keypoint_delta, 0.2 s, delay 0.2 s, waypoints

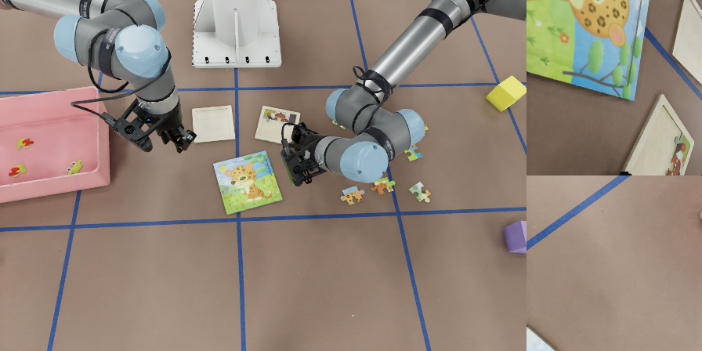R -184 726 409, -3 100 0, -84 -3 54, 40. L 113 797 455, -34 76 55, -39 -65 66, 0. Camera 815, 4 91 41, 100 -4 0

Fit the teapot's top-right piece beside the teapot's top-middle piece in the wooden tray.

R326440488492500497511500507 L501500500497497503501503497
